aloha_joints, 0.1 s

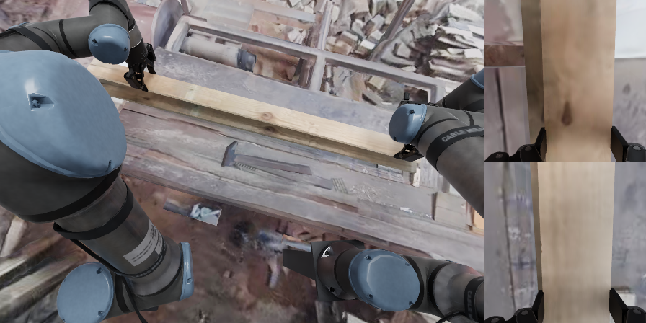R joints -100 -85 -130 -56 89 -82, 346 -507 87, -3 -1 -100, 95 -32 -3, 67. L joints -80 -114 -98 -61 90 -62, 611 281 75, -4 -1 -100, 95 -32 -3, 66. Camera 84 9 750, 32 -4 -94, -4 -100 3
[-1.392, -1.987, -1.702, -1.060, 1.571, -1.075, 0.76, -1.751, -1.490, -2.270, -0.981, 1.558, -1.434, 0.76]

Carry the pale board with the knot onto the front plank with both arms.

[-1.393, -1.976, -1.693, -1.076, 1.571, -1.075, 0.55, -1.751, -1.472, -2.254, -1.012, 1.559, -1.434, 0.55]
